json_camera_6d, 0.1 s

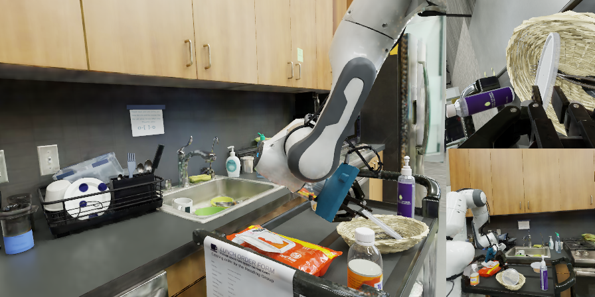R 382 172 729, 87 46 16, -47 88 3, 18. Camera 377, -6 -99 -12
{"arm": {"position": [0.382, 0.172, 0.729], "rotation": [0.127, 0.106, -0.986, -0.473, 0.880, 0.034], "gripper": 0.018}}

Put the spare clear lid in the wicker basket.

{"arm": {"position": [0.380, 0.178, 0.729], "rotation": [0.136, 0.104, -0.985, -0.523, 0.852, 0.018], "gripper": 0.032}}
